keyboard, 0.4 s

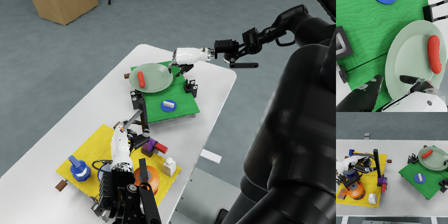R 21 644 757, -55 83 -14, -84 -54 6, 25, tips -17 119 199, -18 163 215, -29 117 165, -49 121 160, -70 124 156. L -73 527 392, 59 17 79, -80 0 60, 14, tips 21 112 205, 22 158 209, 30 114 157, 51 119 153, 72 124 149. Camera 697, 0 77 64, 100 0 0

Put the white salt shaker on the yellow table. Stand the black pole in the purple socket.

R> a1 r2 w1 x3 L> f9 x14
